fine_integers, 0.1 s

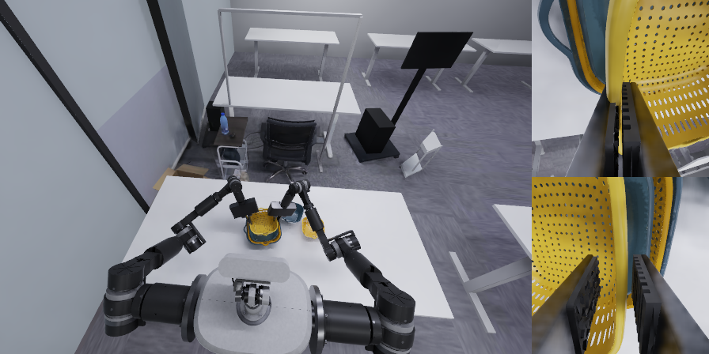R 529 -53 169, -6 25 -97, 24 -94 -26, 19. L 495 95 169, -32 -33 -89, 24 -93 26, 2. Camera -118 -30 1270, 66 5 -75, 9 -100 2
52901,-5289,16927,-28620,-3605,473,1881,49513,9517,16935,27742,2816,-5127,228

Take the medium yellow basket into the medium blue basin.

52903,-5297,16735,-28619,-3613,482,0,49532,9540,16951,27740,2819,-5125,0
